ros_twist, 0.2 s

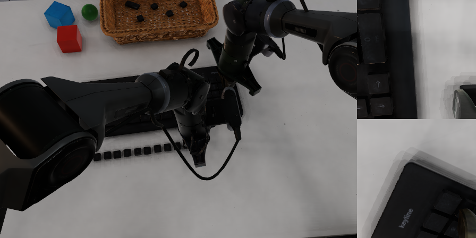R 402 -137 34, -2 -1 -100, -89 -46 3, 3. L 272 -45 28, -1 -14 -99, -100 -3 1, 13. Camera 7 26 684, 44 -5 -90, -11 -99 0

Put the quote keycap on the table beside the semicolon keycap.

right_twist: {linear: {x: 0.000, y: 0.000, z: 0.000}, angular: {x: 0.00, y: 0.00, z: 0.00}}
right_gripper: {position: 0.003}
left_twist: {linear: {x: -0.002, y: 0.002, z: 0.004}, angular: {x: 0.00, y: 0.00, z: 0.00}}
left_gripper: {position: 0.000}
